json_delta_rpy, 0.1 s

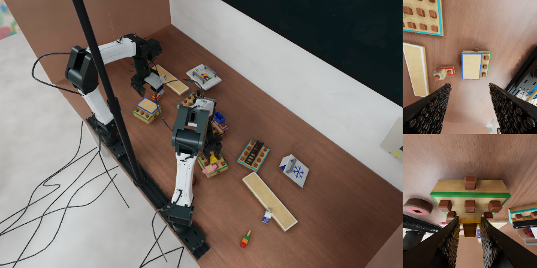R 269 -116 53, -11 -45 -89, 97 -22 0, 31. L 243 295 155, 1 0 -100, -96 -27 -1, 68. Camera -168 -549 1070, 38 44 -81, 76 -65 0

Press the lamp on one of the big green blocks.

{"right": {"position": {"x": -1.9, "y": 0.9, "z": -4.8}, "rotation": {"roll": -0.8, "pitch": 0.9, "yaw": -0.2}, "grip": 0.00}, "left": {"grip": 0.73}}
